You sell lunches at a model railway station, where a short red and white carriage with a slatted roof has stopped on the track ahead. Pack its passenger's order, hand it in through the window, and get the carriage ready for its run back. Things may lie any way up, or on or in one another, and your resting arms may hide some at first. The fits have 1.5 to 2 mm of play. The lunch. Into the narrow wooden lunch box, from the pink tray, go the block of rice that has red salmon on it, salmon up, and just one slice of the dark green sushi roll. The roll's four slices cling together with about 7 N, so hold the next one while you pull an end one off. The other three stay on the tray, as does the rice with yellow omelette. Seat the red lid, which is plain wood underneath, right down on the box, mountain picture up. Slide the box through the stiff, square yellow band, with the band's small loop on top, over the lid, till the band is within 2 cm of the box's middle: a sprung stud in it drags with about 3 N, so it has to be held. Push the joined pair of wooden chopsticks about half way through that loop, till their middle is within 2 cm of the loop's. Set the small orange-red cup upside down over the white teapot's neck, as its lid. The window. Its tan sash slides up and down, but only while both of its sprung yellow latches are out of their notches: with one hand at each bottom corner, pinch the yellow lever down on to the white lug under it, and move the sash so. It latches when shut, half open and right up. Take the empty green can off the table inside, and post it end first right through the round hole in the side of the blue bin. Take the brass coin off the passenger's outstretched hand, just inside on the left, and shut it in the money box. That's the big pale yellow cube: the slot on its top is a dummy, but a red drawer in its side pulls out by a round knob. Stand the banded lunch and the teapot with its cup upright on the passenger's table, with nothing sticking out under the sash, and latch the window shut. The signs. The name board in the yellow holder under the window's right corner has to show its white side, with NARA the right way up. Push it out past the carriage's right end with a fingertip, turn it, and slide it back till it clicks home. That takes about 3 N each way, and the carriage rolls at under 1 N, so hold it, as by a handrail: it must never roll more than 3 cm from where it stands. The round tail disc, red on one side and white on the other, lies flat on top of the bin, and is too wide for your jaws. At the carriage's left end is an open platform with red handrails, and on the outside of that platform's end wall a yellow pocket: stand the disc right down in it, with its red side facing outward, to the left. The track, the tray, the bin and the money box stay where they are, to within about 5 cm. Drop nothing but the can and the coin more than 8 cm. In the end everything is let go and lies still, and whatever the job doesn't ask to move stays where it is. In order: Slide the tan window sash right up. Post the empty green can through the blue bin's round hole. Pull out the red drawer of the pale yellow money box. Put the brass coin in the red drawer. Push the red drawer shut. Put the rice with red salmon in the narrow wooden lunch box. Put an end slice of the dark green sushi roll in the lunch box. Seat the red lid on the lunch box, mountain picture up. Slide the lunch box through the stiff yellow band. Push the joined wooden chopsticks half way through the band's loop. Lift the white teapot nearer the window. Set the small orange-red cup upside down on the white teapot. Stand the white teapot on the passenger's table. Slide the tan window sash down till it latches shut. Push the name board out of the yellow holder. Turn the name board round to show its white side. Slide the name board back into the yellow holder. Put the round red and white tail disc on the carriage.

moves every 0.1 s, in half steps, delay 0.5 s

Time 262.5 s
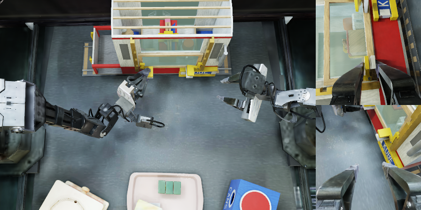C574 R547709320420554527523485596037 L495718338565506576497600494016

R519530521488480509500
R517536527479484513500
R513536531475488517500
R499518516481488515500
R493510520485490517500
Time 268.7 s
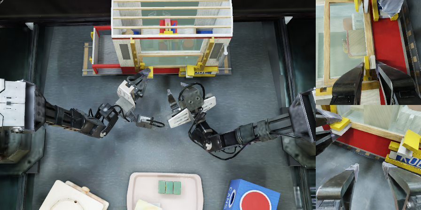C574 R515727328458532585589498545037 L495718338565506576497600494016

R491488522506504506500
R493488522504502504500
R491488522504502506500
R491490528504502504500
R491490524504502504500
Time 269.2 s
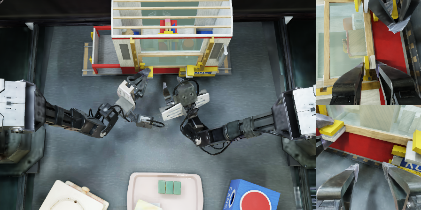C574 R512730334462529588592499540037 L495718338565506576497600494016

R491488518504502504500
R493486514504502504500
R495484512504502504500
R495486512
R495484512504502504500
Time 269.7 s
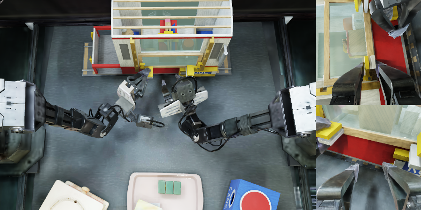C574 R511730337462528588592499540037 L495718338565506576497600494016

R498488510
R500492508
R500492508
R500494506
R498492506
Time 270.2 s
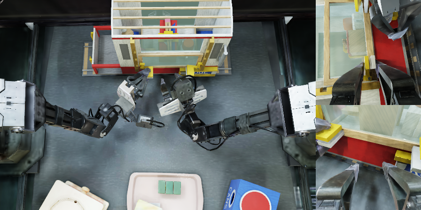C574 R511730338462528588592500539037 L495718338565506576497600494016

R500496506
R500494506
R500498506
R500496504
R500496504
R500498504
